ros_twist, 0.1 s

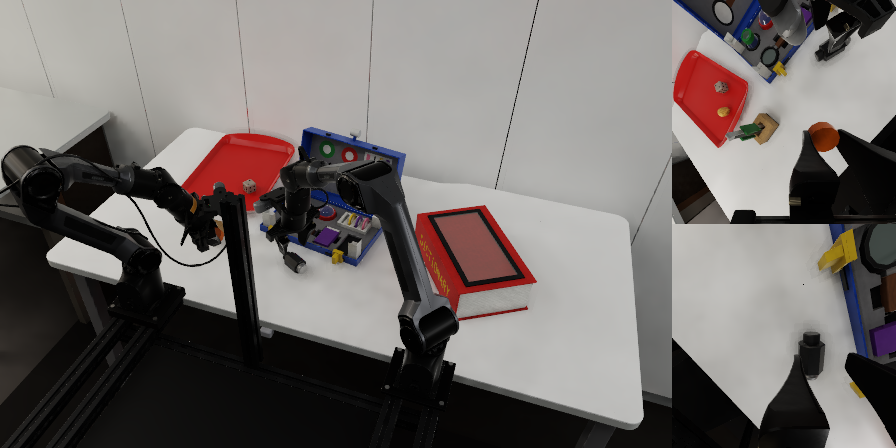R 263 73 67, 6 10 -99, 85 -52 0, 51. L 170 228 134, 48 -15 -86, -77 -55 -33, 35. Camera -697 -347 991, 74 24 -63, 31 -95 1

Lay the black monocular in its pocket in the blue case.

right_twist: {linear: {x: -0.004, y: -0.002, z: 0.001}, angular: {x: 0.00, y: 0.00, z: 0.00}}
right_gripper: {position: 0.052}
left_twist: {linear: {x: 0.000, y: 0.000, z: 0.000}, angular: {x: 0.00, y: 0.00, z: 0.00}}
left_gripper: {position: 0.023}
